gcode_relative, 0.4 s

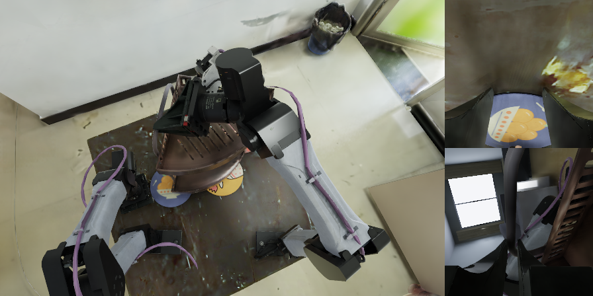R 249 118 417, 14 94 -32, -1 -32 -95, 11. L 158 260 15, -8 15 -99, 91 41 -1, 55. Camera 60 -8 838, 32 0 -95, 2 -100 0

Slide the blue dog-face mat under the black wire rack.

T1 G91 G1 X0.0 Y0.0 Z0.0 A0.0 B0.0 C0.0 S0.0
T2 G91 G1 X1.0 Y-8.8 Z-1.0 A-0.3 B-0.3 C2.2 S55.6
